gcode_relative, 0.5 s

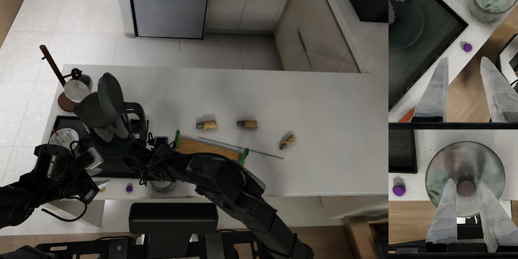R 265 29 88, 30 2 -96, 2 -100 -1, 21. L 216 192 189, 43 -48 -77, -75 -66 -1, 33. Camera -5 -3 871, 48 -9 -87, -2 -100 9

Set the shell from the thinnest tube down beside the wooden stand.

T1 G91 G1 X1.4 Y-0.3 Z13.7 A0.5 B-0.5 C0.1 S38.5
T2 G91 G1 X0.0 Y0.0 Z0.0 A0.0 B0.0 C0.0 S33.5
